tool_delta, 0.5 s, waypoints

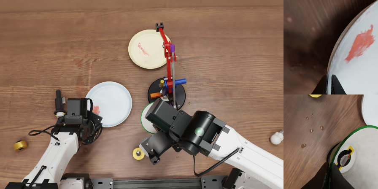R 60 724 135, -19 96 22, -62 -29 73, 4. L -181 888 188, 15 94 31, 43 -34 84, 6. Camera 917, -1 95 32, 100 1 0

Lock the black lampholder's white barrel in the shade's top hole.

R500500500500500500496 L498496502502499499496
